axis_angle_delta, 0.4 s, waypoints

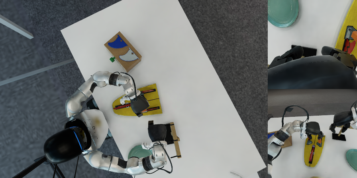R 318 -154 192, -14 -20 -97, 11 97 -22, 35, tips -24 60 122, -25 110 123, -53 48 55. L 295 6 150, -13 -5 -99, -14 -99 7, 40, tips 27 56 122, 30 112 119, 58 47 55. Camera 298 64 1049, 2 4 -100, 92 -40 0

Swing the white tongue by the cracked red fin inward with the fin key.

right position: 0.0 0.0 0.0; rotation: -0.90 0.37 -0.22 0.1; gripper: 3.2; thumb: 0.0 -0.1 0.0; index: 0.0 0.1 0.0
left position: 3.3 -3.3 -2.9; rotation: -0.90 0.25 0.36 6.6; gripper: 4.6; thumb: 0.0 0.1 0.0
